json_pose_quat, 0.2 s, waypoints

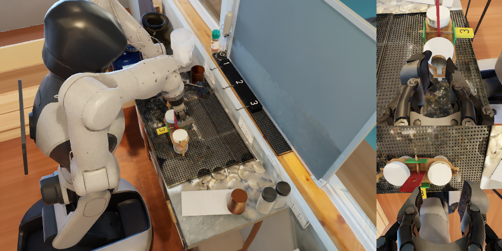R 346 -69 213, 22 -1 -97, -4 -100 0, 56. L 337 101 141, -4 -94 -35, -100 5 -2, 19. Camera 106 -749 1082, 22 58 -78, 93 -36 0
{"right": {"position": [0.346, -0.069, 0.213], "rotation": [0.002, 0.993, -0.020, 0.113], "gripper": 0.056}, "left": {"position": [0.337, 0.101, 0.141], "rotation": [0.408, 0.564, -0.598, 0.398], "gripper": 0.019}}

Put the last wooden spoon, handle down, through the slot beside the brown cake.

{"right": {"rotation": [0.002, 0.993, -0.020, 0.112]}, "left": {"position": [0.337, 0.101, 0.133], "rotation": [0.409, 0.560, -0.601, 0.398], "gripper": 0.000}}
